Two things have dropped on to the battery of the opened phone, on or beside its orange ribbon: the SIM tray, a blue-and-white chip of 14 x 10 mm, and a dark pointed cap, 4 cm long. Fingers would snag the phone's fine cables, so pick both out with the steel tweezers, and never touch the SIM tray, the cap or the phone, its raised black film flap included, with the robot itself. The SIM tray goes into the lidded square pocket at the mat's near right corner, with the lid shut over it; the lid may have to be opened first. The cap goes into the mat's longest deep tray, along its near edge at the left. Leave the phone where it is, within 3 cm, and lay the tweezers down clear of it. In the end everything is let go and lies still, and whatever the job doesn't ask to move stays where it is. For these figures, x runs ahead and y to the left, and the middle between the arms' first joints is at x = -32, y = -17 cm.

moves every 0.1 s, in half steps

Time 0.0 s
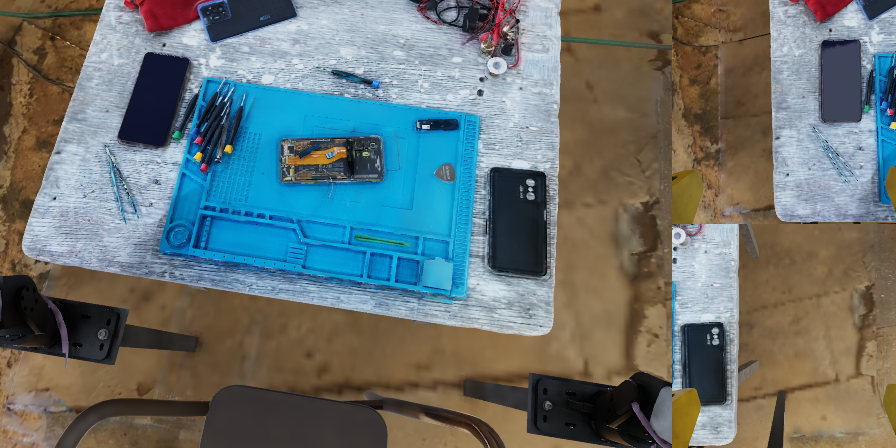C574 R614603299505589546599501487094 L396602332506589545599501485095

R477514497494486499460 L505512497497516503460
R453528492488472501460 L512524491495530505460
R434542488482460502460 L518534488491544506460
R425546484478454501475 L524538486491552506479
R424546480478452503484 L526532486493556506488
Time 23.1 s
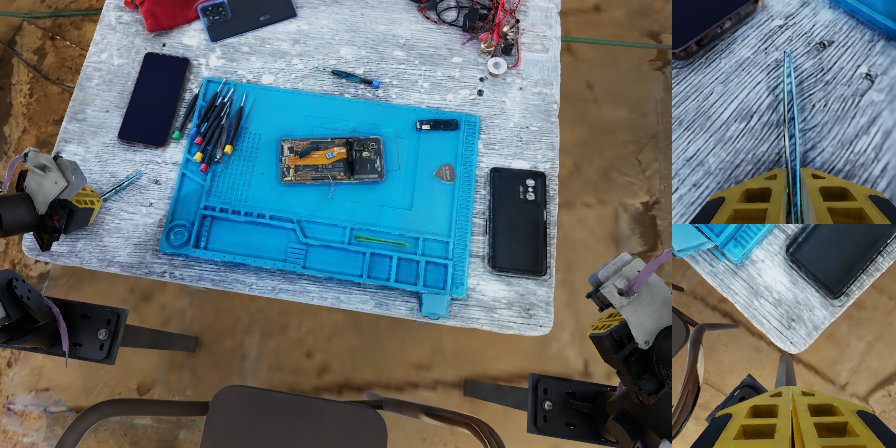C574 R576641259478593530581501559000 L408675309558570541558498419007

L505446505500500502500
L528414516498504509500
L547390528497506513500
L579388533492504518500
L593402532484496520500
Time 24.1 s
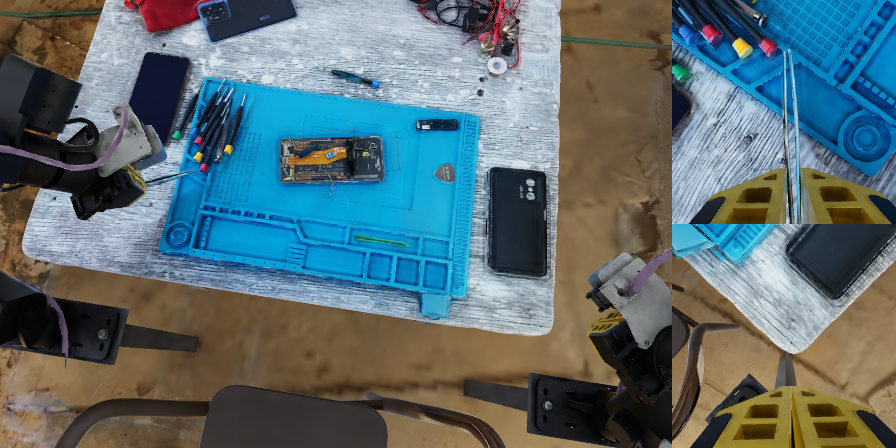C574 R576641259478593530581501559000 L433656310534593516546498411007

L601448549502490502500
L605452546500490502500
L608458541500492502500
L611458537498494502500
L610462535496496501500
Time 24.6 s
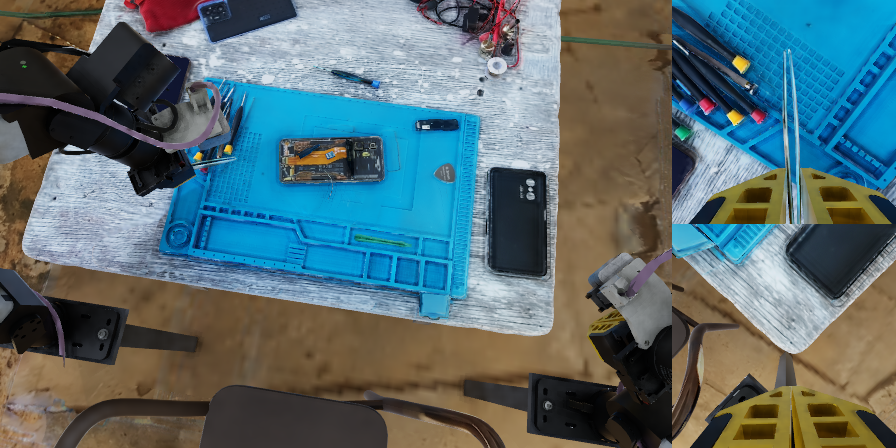C574 R576641259478593530581501559000 L450651314521597512545501411007

L611464530494496501500
L611468526493498504500
L610472522493498504500
L602476518493498504500
L589478515492498502500
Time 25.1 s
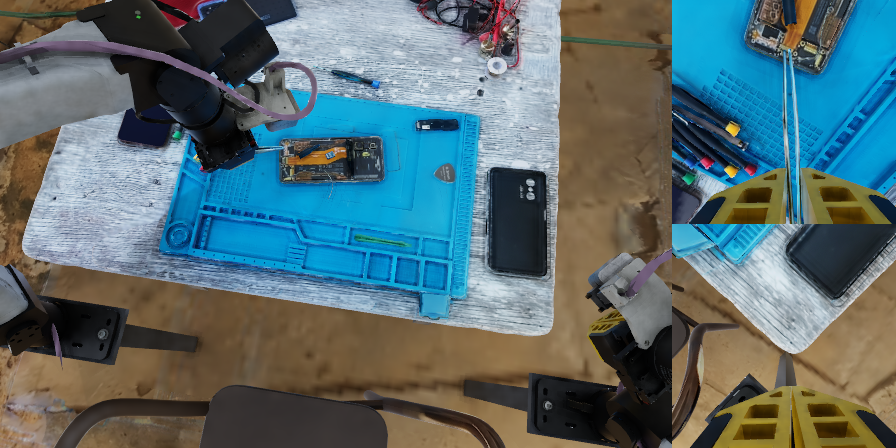C574 R576641259478593530581501559000 L468648319509599507543503410007

L574482510492498500500
L563486508493498497500
L557488506493498495500
L554492504494498493500
L552492505496498493500
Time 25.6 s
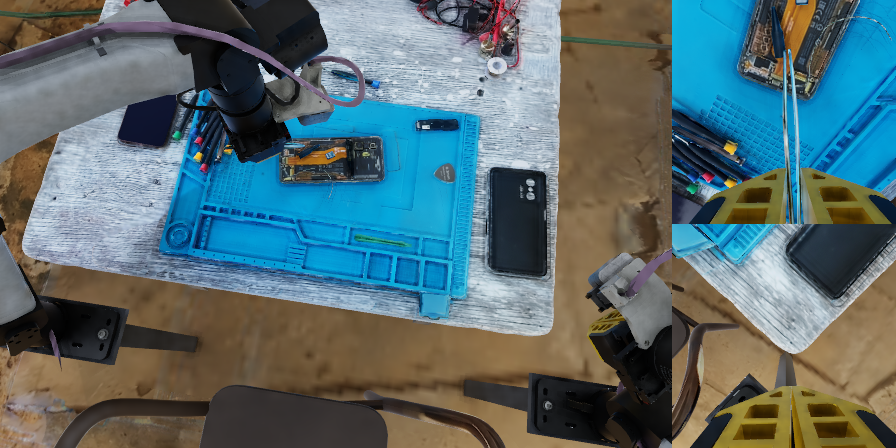C574 R576641259478593530581501559000 L476648320502600504542503409007

L550492505496498491500
L551492507498498490500
L551492507497496488500
L550494505497496488500
L546494506497498488500
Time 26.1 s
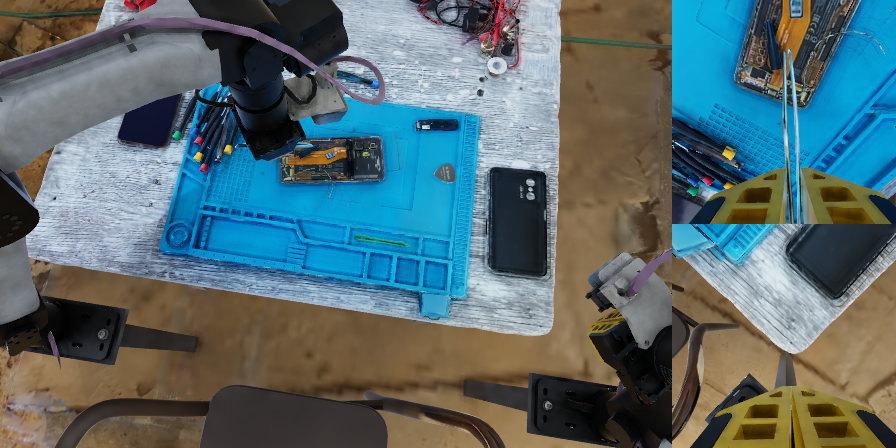C574 R576641259478593530581501559000 L479647321499600502542503409007

L542494505497498486500
L536494504499498486500
L536494504498496484500
L536494504500496484500
L538494506500496484500
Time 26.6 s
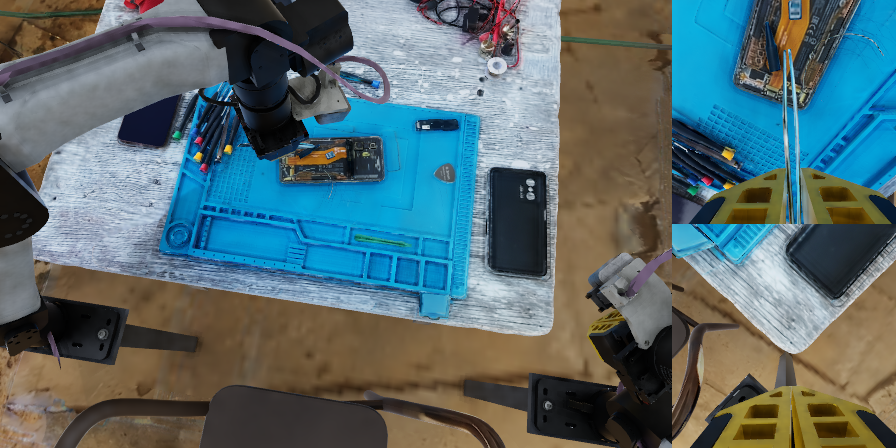C574 R576641259478593530581501559000 L480647321498600502542503409007

L536494504500498484500
L530496504499500486500
L518500500498500490500
L510500500
L504500501
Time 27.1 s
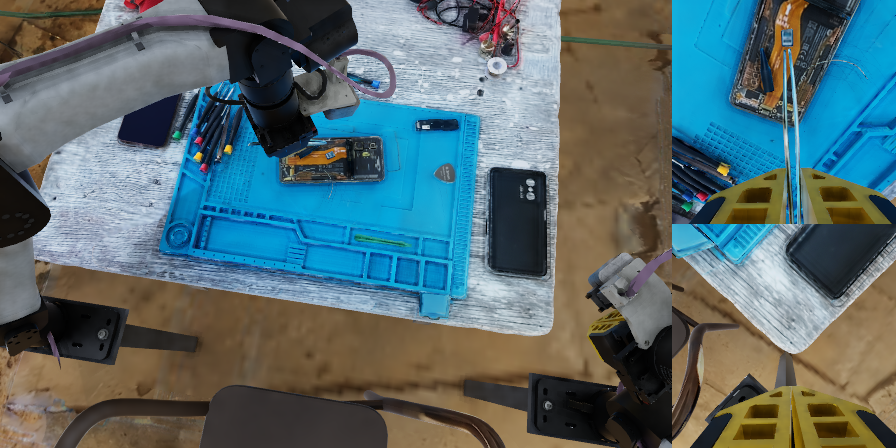C574 R576641259478593530581501559000 L484647321504600502543500410007

hold
hold
hold
hold
L500512502500500502507
L502526502500500502507
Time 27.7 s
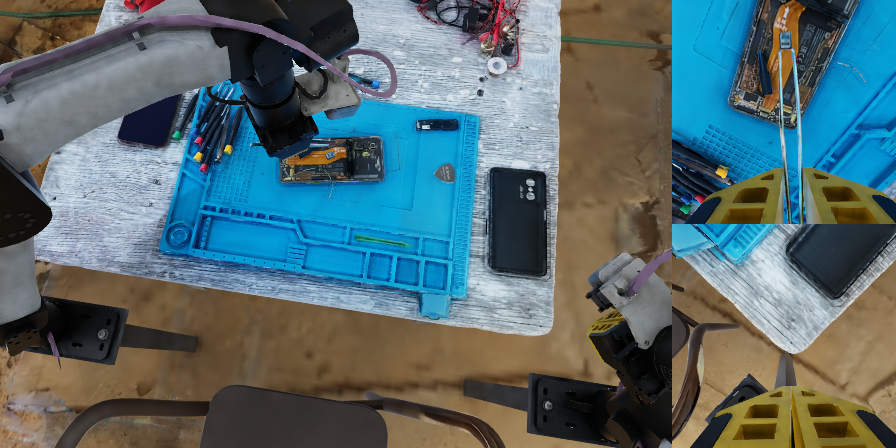C574 R576641259478593530581501559000 L484647321505600502543500410011

L505536503
L502540502
L498538500
L498528498
L498524498
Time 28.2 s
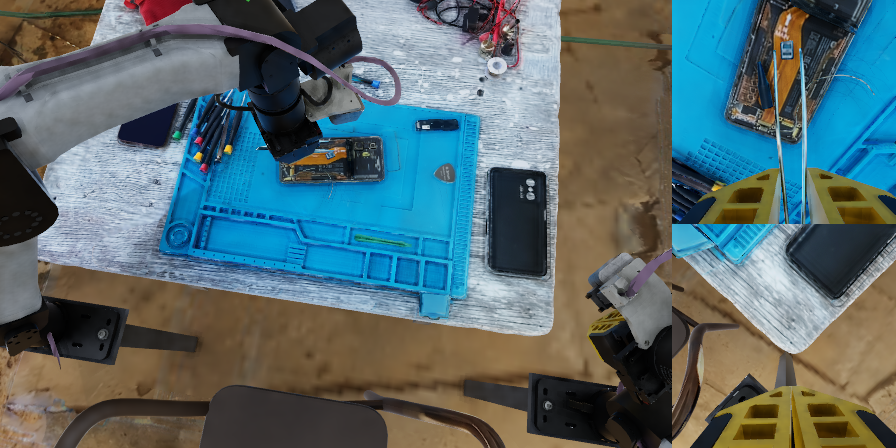C574 R576641259478593530581501559000 L486652322505600502543500410013

L498526498
L498530498
L497532497
L495528497
L493522495
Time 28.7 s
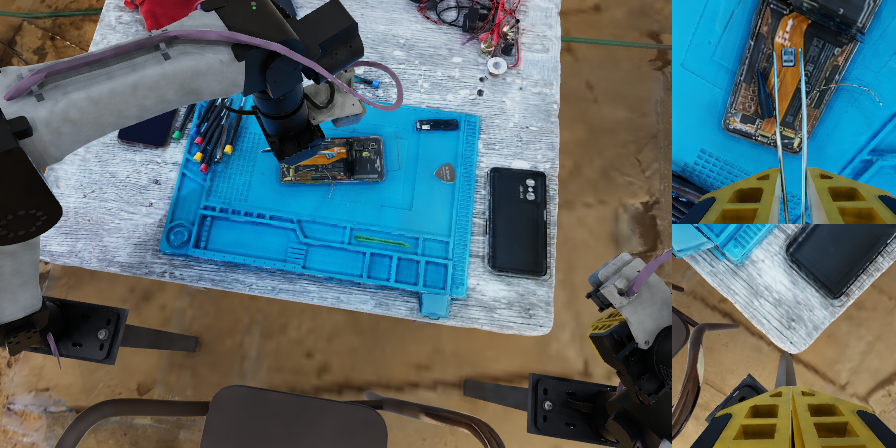C574 R576641259478593530581501559000 L486655323505600502543500410013

L493516495
L493514495
L492512494
L492512494
L493510495
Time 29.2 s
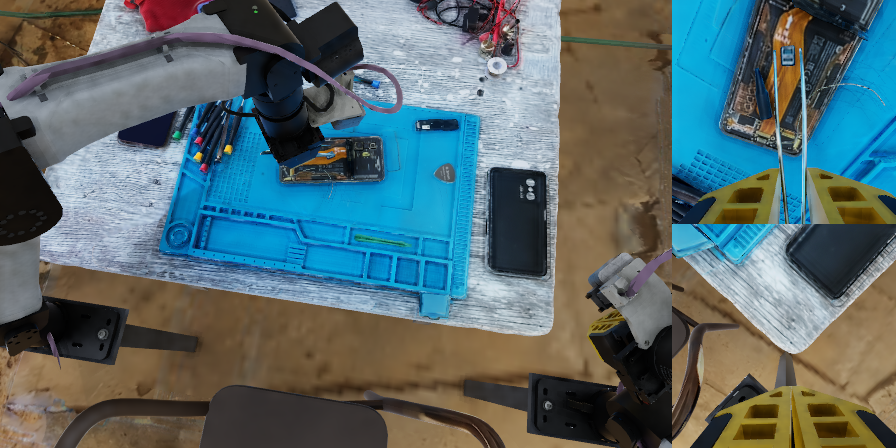C574 R576641259478593530581501559000 L486656322505600502543500410013

L495506497
L498504498
hold
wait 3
L498504502
L498508502
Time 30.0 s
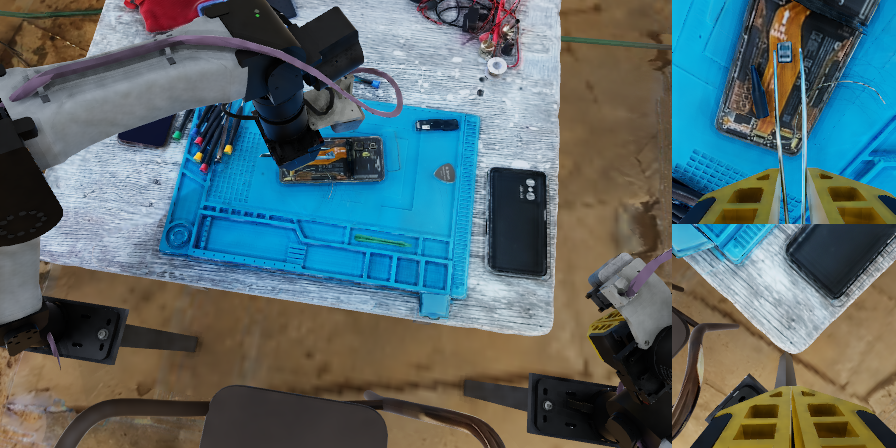C574 R576641259478593530581501559000 L486657322504600501543499410013

L498512502
L498514502
L498514502
L499514504
L501510504
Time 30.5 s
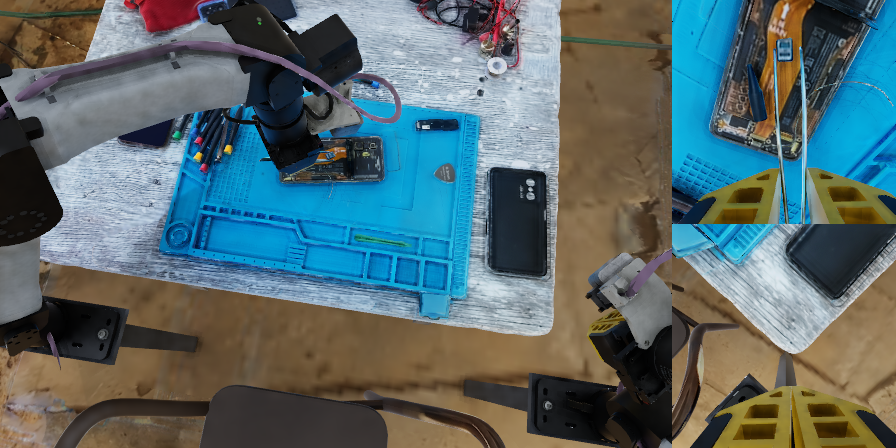C574 R576641259478593530581501559000 L485659321504600501543499410013

L501504504
L501502504
hold
hold
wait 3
L498500502500500500494
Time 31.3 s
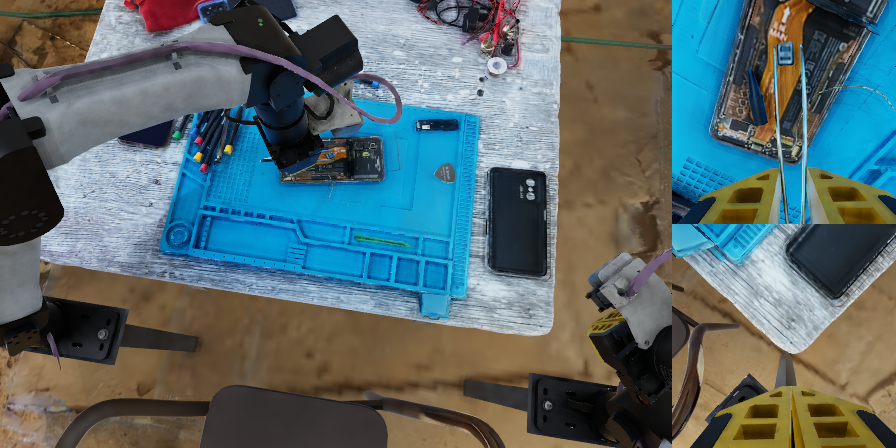C574 R576641259478593530581501559000 L486660322504600501543499410012

L498500500500500500494
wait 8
L500492500
L500484500
L500464500
L502446502
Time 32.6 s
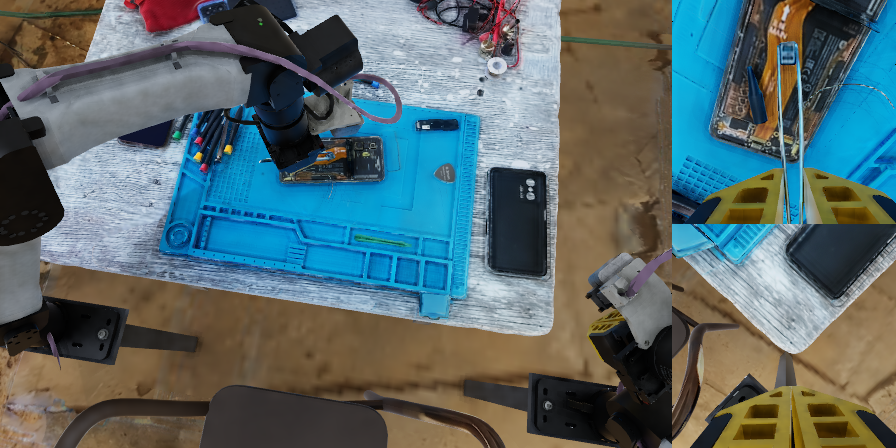C574 R576641259478593530581501559000 L486659321504600501543499410010

L518428481503500495500
L534420460503502493500
L543436435503502493500
L552446421503502493500
L552458421504500491500
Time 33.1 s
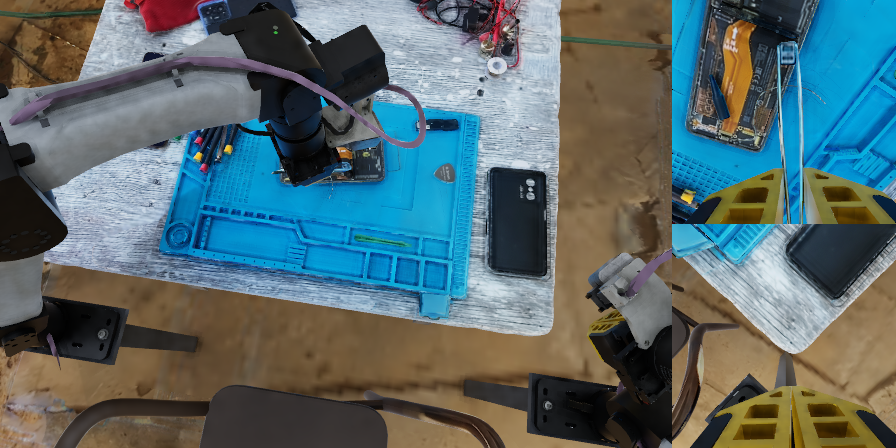C574 R576641259478593530581501559000 L492652312505600502539500408010

L538460448504496491500
L541462454506494488500
L549462452505494487500
L557464442507494486500
L549468452506496488500
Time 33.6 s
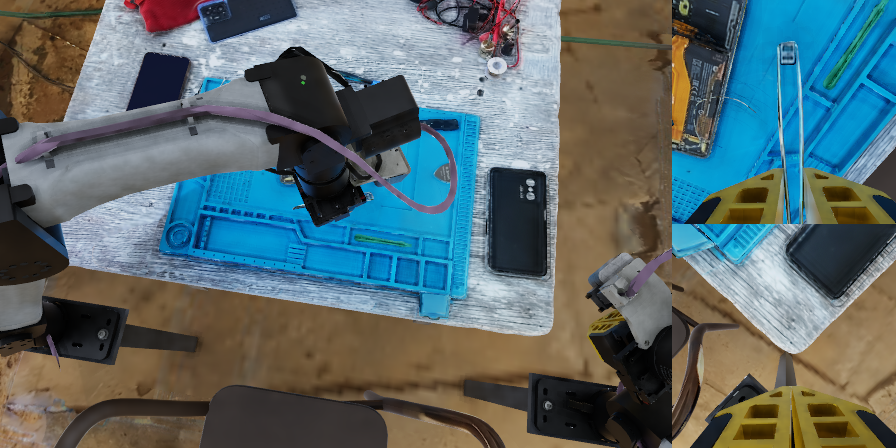C574 R576641259478593530581501559000 L500649299508600503538500408010

L548478448504496491500
L550486450504496491500
L555494444504494491500
L543494455505496493500
L548494450504496491500
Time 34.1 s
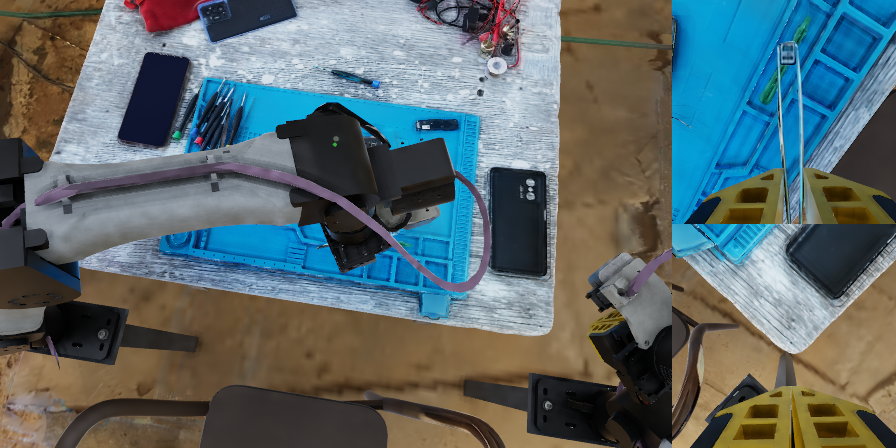C574 R576641259478593530581501559000 L507649287510599504536499407010

L551492456506496490500
L556494457506494488500
L548496460504496491500
L540500466505496493500
L534500476505494493500
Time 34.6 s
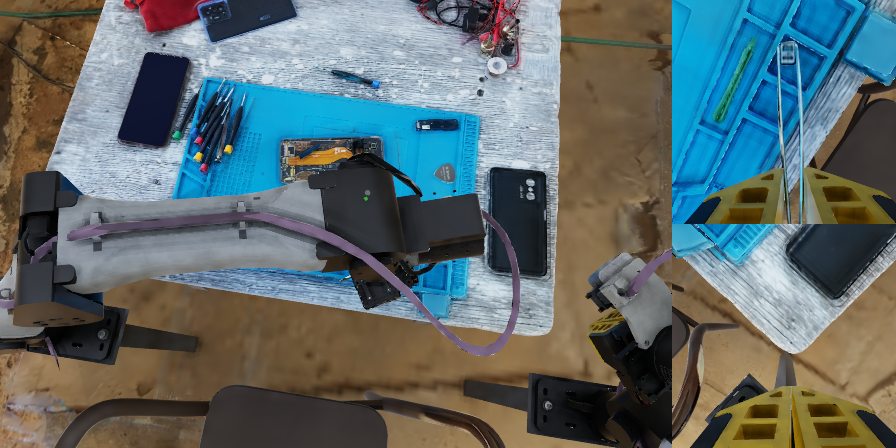C574 R576641259478593530581501559000 L514651278513599505536500407010

L529500483505494493500
L526498488505496493500
L526496490502496491500
L529494491502496491500
L528494489502498491500
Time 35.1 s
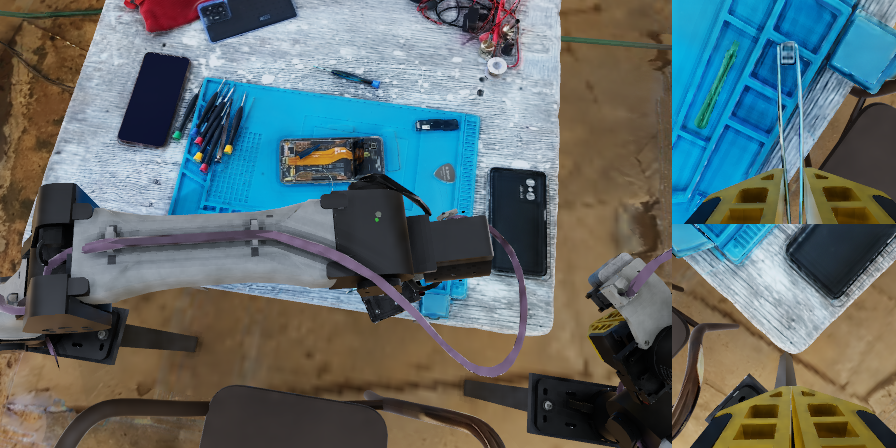C574 R576641259478593530581501559000 L517653275513599505537500407010

L528496488502498491500
L524496488503498493500
L521494493503498493500
L518490498503498493500
L517488502505498493500
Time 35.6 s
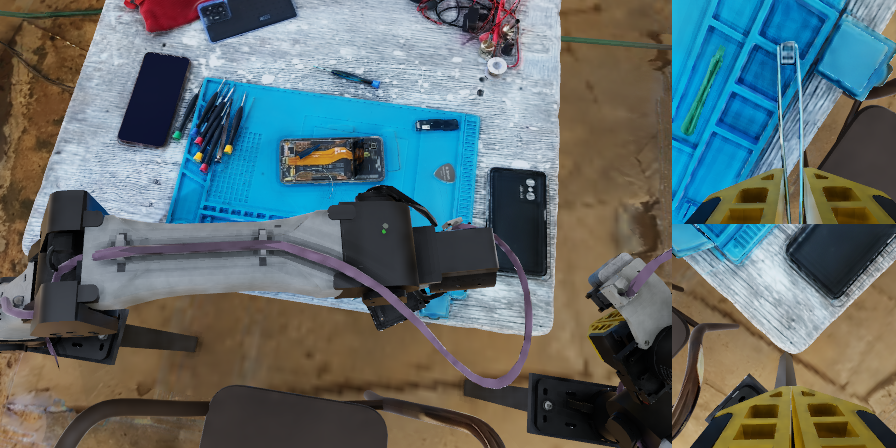C574 R576641259478593530581501559000 L518655273514599505537500407010

L517488502505498493500
L515488501503498493500
L515488501503498493500
L510492500
L506496501
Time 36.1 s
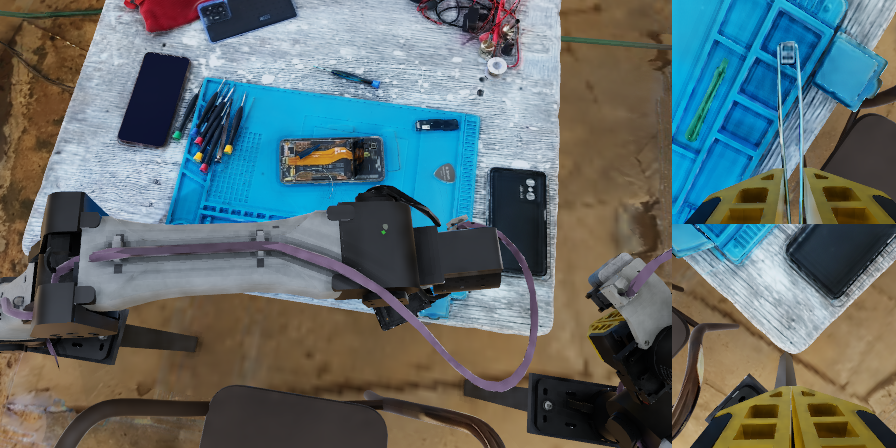C574 R576641259478593530581501559000 L520653274517598507538500407010

hold
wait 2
L506512501
L513522501
L511522502
L511524502
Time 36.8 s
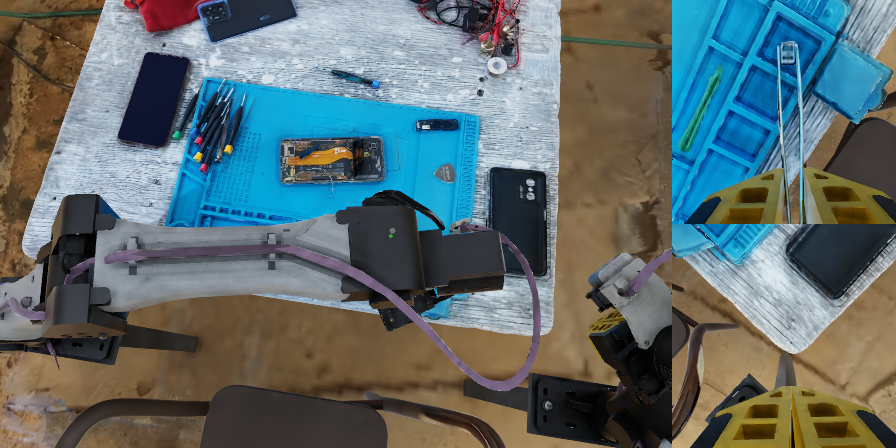C574 R576641259478593530581501559000 L521656274517598507538500407010

L511520502
L511516504
L507518503
L505518503
L502514502
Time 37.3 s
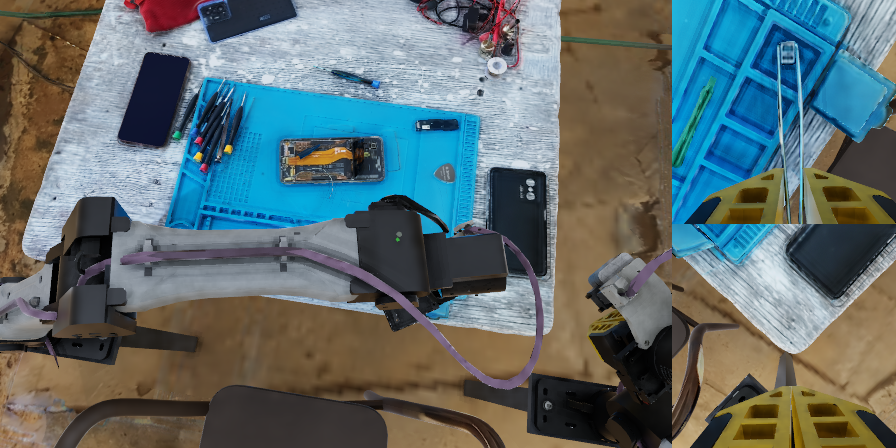C574 R576641259478593530581501559000 L523659274518598507538500407010

L498520502
L494526501
L490528500
L490522500
L490516502
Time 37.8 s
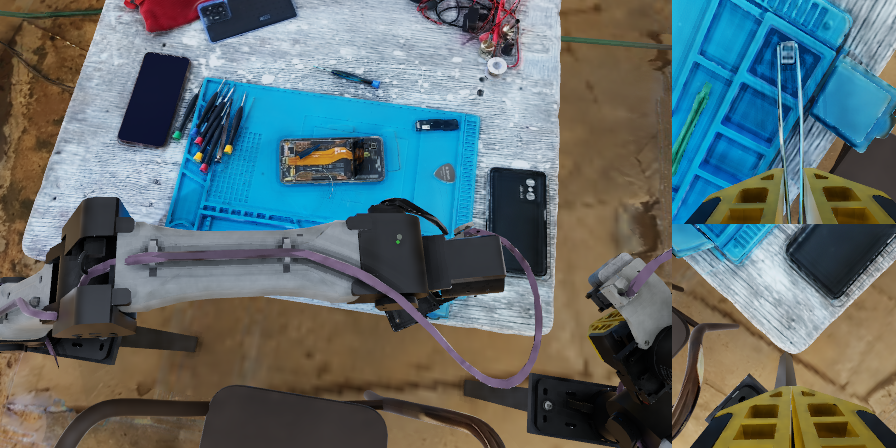C574 R576641259478593530581501559000 L524661274519598507538500407010

L492512502
L490512502
L490512502
L490510502
L494506501
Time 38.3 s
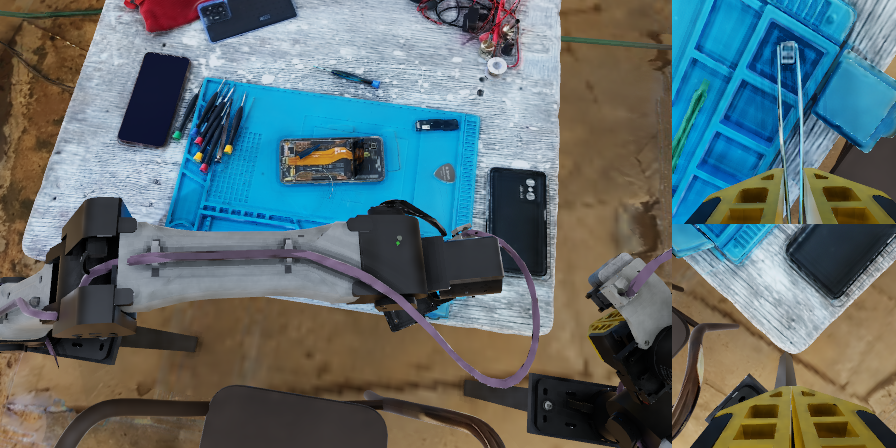C574 R576641259478593530581501559000 L523662274517598507538500407010

L496502501
hold
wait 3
L500500498500500500504
hold
hold
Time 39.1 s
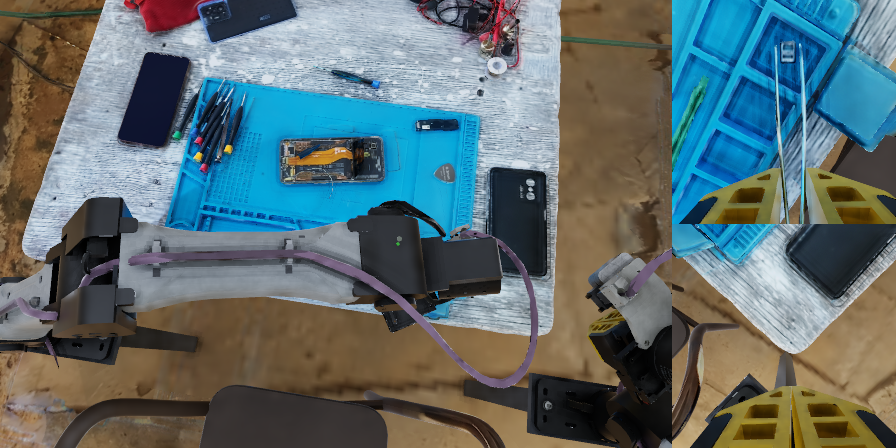C574 R576641259478593530581501559000 L523662274517598507538500407012

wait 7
L500490502
L500482502
L500464500
L502446500
L489426515498498502500
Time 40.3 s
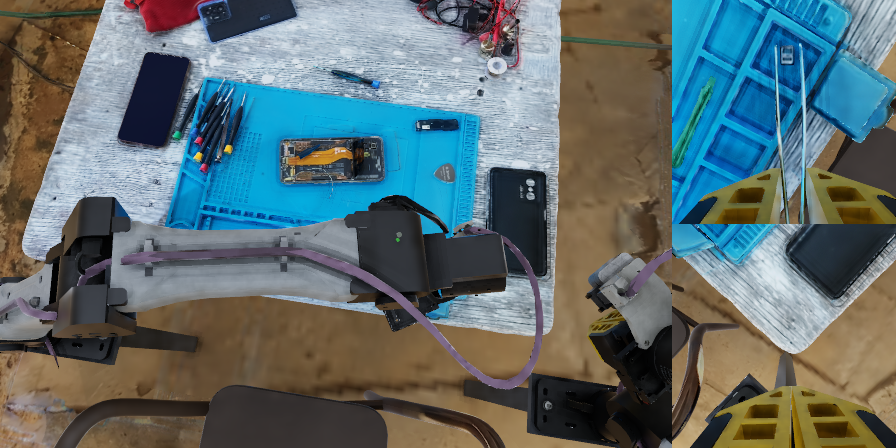C574 R576641259478593530581501559000 L524657274518598507538500407012

L470420529497496507500
L445442545495494513500
L425464560494494518500
L418468564493494516500
L439460540494498508500
